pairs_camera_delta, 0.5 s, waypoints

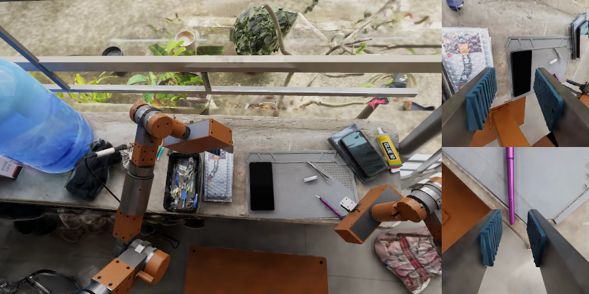R 375 204 767, 5 29 95, 73 -66 17, 24. L 6 8 752, 58 26 77, 81 -15 -56, 37. Camera 870, -10 -35 -93

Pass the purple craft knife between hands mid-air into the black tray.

R: position x=+2 y=+11 z=+26 rotation rx=-0.3 ry=+0.0 rz=+0.1 grip=-1 | L: position x=+0 y=+0 z=+0 rotation rx=+0.0 ry=+0.1 rz=+0.1 grip=-1
